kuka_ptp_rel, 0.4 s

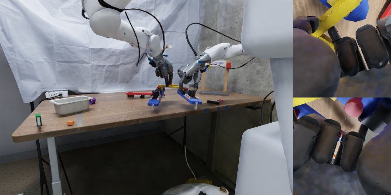R joints -27 -57 -51 -114 -42 44 21, 324 3 96, 9 6 -99, -32 -94 -8, 41, tips -73 -140 220, -72 -192 221, -31 -144 124, -10 -148 122, 4 -150 111. L joints 12 58 63 -117 36 -10 -29, 461 41 116, 2 0 -100, 80 -61 1, 16, tips -48 148 223, -46 173 224, -23 143 133, -3 147 129, 11 154 117. Camera -321 512 228, 90 -39 -20, -40 -92 0

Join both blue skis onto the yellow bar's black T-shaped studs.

R: PTP_REL {A1 0.13, A2 2.23, A3 0.55, A4 4.62, A5 5.89, A6 -7.81, A7 3.62}
R: GRIP(0.0)
L: PTP_REL {A1 -4.50, A2 -8.88, A3 1.94, A4 13.21, A5 -2.51, A6 -2.79, A7 -2.52}
L: GRIP(0.0)
